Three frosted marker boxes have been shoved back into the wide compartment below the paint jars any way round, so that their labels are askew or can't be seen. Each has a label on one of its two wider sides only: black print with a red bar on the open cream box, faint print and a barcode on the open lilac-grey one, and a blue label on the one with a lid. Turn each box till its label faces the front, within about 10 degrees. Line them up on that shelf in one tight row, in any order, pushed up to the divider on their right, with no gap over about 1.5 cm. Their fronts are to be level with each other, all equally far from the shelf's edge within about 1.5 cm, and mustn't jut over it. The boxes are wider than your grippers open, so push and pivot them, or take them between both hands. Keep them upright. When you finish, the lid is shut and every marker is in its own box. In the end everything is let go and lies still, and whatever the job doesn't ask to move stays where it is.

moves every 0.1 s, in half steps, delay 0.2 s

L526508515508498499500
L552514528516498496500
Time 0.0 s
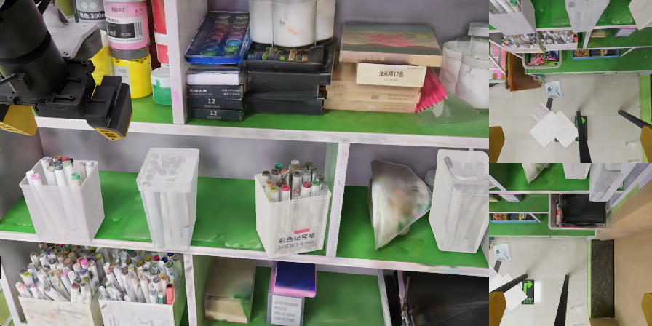C530 R589567364504589546600500490094 L450566381506587548599500488094

L569516534519494494500
L563522525523492493500
L555530522526490495500
L548542516524488495500
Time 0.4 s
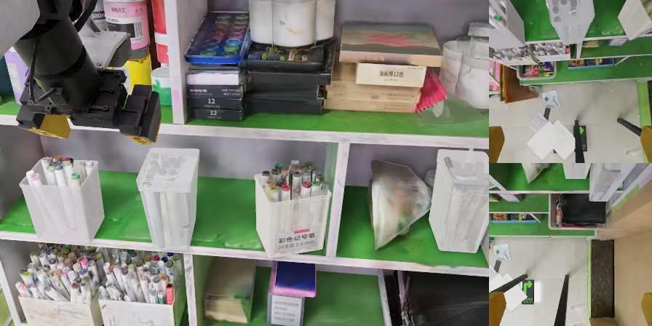C530 R589567364504589546600500490094 L459570387509584554599500484094

L529526509516488496500
L525530507514490496500
L530534515520490498500
L540548515522494497500
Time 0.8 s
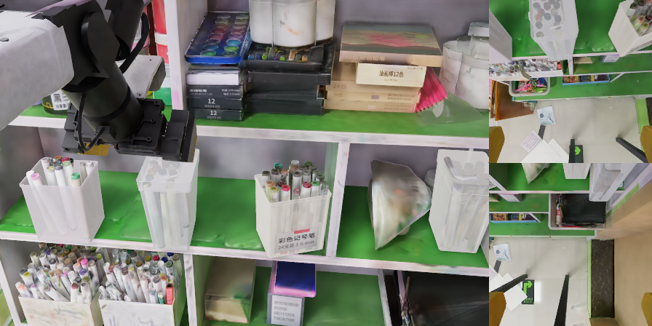C530 R589567364504589546600500490094 L467578391509578562599499486094

L523532505514492498500
L519534506514492498495
L526534515520494496495
L534550516520496498500
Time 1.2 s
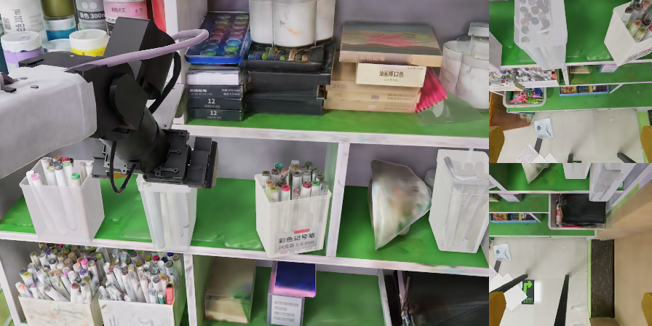C530 R589567364504589546600500490094 L474587394510572569599500486093

L521536506512496499500
L521540510512498499491
L528546519516502498491
L536566518514506498500
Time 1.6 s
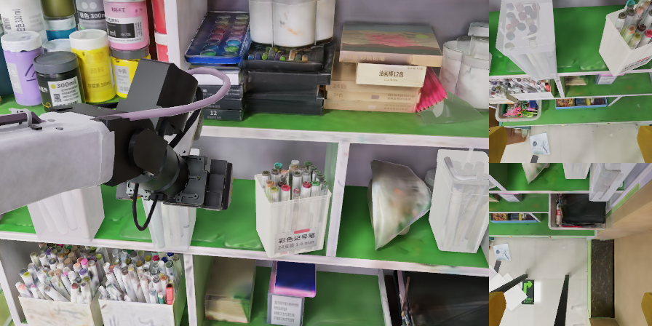C530 R589567364504589546600500490094 L479595396511565575599500486087

L523556507506504501500
L523554507506506501491
L532550516514510498491
L541568519514512500500
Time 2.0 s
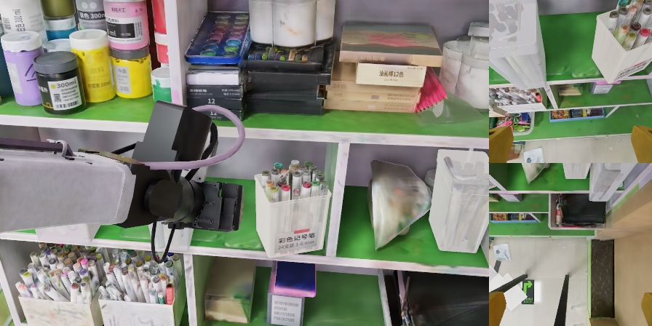C530 R589567364504589546600500490094 L484604399515558580599499483079

L527558507504510503500
L529558507504508503491
L536550518514508500491
L545568519514508500500
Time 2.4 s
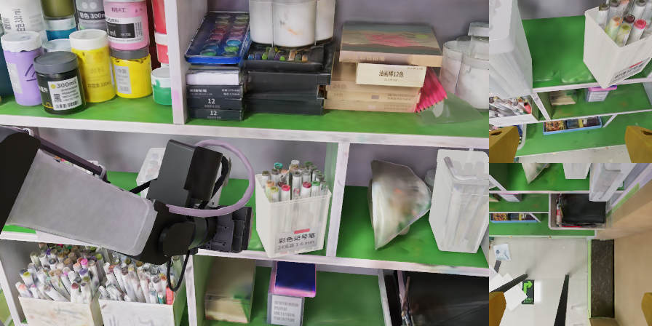C530 R589567364504589546600500490094 L489614402519552583598498479070

L525562507505504505500
L525556509506502503490
L535546522516500500490
L543564525516500500495
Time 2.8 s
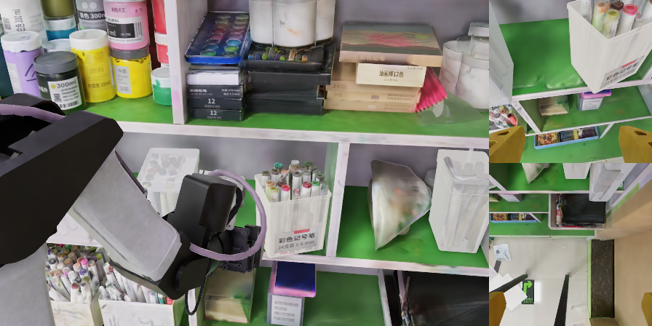C530 R589567364504589546600500490094 L495623406523546586597498475062

L528556515508498503500
L527542523512498503500
L534520534520498498500
L539526538520498498500
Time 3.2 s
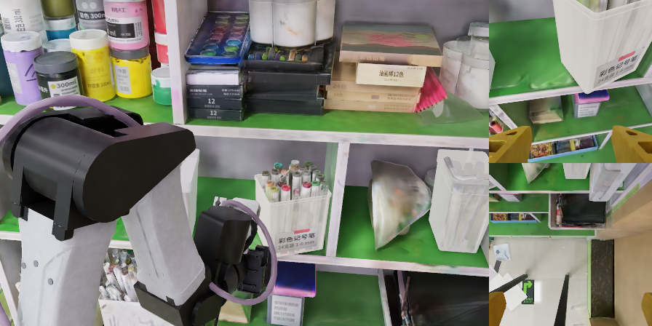C530 R589567364504589546600500490094 L500634408525539589597499474054

L536522534518498498500
L530508531516498498500
L528500529516498498500
L526492529516500496500
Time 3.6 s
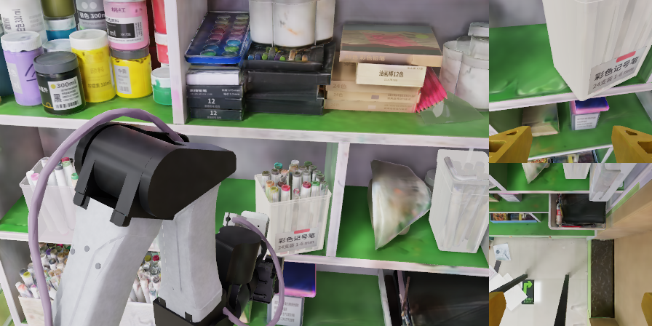C530 R589567364504589546600500490094 L504640411525532591597499474054

L526492529516500496500
L525492525514500498500
L525492525514500498500
L525492523514500498500
